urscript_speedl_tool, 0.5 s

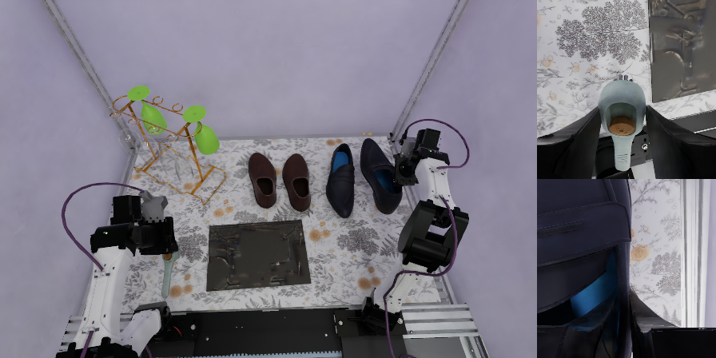R 438 828 551, 6 87 49, 99 0 -11, 8. L -300 815 315, 21 88 43, 98 -21 -5, 43. Camera 973, 0 83 56, 100 0 0

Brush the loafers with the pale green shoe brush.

speedl(in_tool([0.001, 0.019, 0.056, -0.03, 0.00, 0.06]), a=5) # right
rq_move(255) # right
speedl(in_tool([0.000, 0.000, 0.000, 0.00, 0.00, 0.00]), a=5) # left
rq_move(255) # left
